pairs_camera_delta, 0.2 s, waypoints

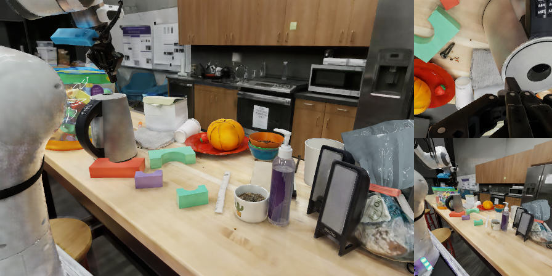R -293 -186 834, 11 77 62, -89 -20 41, 0. Camera 376, -1 -95 -33

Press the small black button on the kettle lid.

position x=-19 y=-11 z=+16 rotation rx=-0.5 ry=+1.9 rz=-0.9 grip=+1
